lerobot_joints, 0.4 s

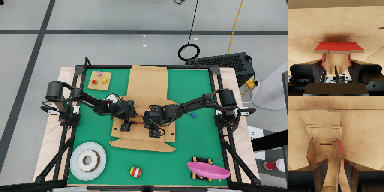R joints 5 117 72 -24 4 10, -28 -23 17, 4 38 -93, -100 9 0, 28. L joints 3 103 35 23 5 7, 0 67 15, -7 -71 -70, 99 -10 1, 45. Camera -284 9 1012, 40 1 -91, 1 -100 -1
{"right_j1.pos": 5.1, "right_j2.pos": 116.5, "right_j3.pos": 71.8, "right_j4.pos": -23.7, "right_j5.pos": 3.7, "right_j6.pos": 9.6, "right_grip.pos": 35, "left_j1.pos": 3.0, "left_j2.pos": 103.0, "left_j3.pos": 35.0, "left_j4.pos": 23.4, "left_j5.pos": 5.3, "left_j6.pos": 6.6, "left_grip.pos": 57}

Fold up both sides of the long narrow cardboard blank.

{"right_j1.pos": 5.0, "right_j2.pos": 116.6, "right_j3.pos": 71.5, "right_j4.pos": -23.5, "right_j5.pos": 3.8, "right_j6.pos": 9.7, "right_grip.pos": 15, "left_j1.pos": 3.0, "left_j2.pos": 103.0, "left_j3.pos": 34.7, "left_j4.pos": 23.3, "left_j5.pos": 5.1, "left_j6.pos": 6.5, "left_grip.pos": 50}
